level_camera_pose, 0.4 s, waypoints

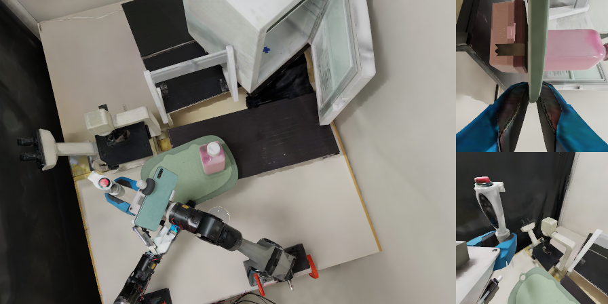R -319 1048 114, -88 27 40, 42 1 91, 33. L -129 1302 91, 51 4 86, 3 -100 3, 6. Camera 1534, 0 98 20, 100 0 0
R420762279412527540542501591033 L468826273551504586503400503006

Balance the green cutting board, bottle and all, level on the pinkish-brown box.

R420762279412527540542501591023 L468827273551506586504400505000
